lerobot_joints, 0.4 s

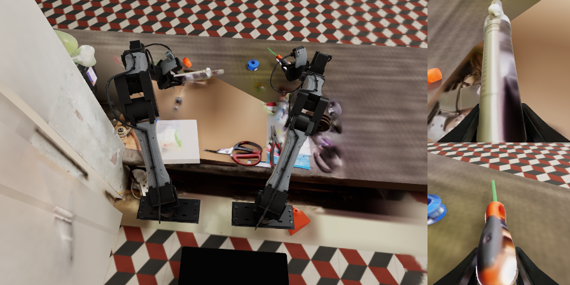R joints -21 161 136 -9 -43 -26, 676 -290 44, 80 43 -41, 48 -88 2, 35. L joints 18 137 114 -53 50 83, 522 190 84, 38 -68 -62, -91 -38 -15, 38. Camera -187 8 839, 48 2 -88, 6 -100 1
{"right_j1.pos": -20.6, "right_j2.pos": 161.0, "right_j3.pos": 136.0, "right_j4.pos": -9.4, "right_j5.pos": -43.3, "right_j6.pos": -26.3, "right_grip.pos": 36, "left_j1.pos": 17.7, "left_j2.pos": 136.7, "left_j3.pos": 114.2, "left_j4.pos": -53.1, "left_j5.pos": 50.0, "left_j6.pos": 82.5, "left_grip.pos": 38}

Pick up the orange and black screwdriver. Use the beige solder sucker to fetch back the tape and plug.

{"right_j1.pos": -21.8, "right_j2.pos": 162.9, "right_j3.pos": 132.5, "right_j4.pos": 0.3, "right_j5.pos": -40.3, "right_j6.pos": -19.8, "right_grip.pos": 0, "left_j1.pos": 14.0, "left_j2.pos": 136.3, "left_j3.pos": 105.8, "left_j4.pos": -55.7, "left_j5.pos": 59.7, "left_j6.pos": 85.7, "left_grip.pos": 0}
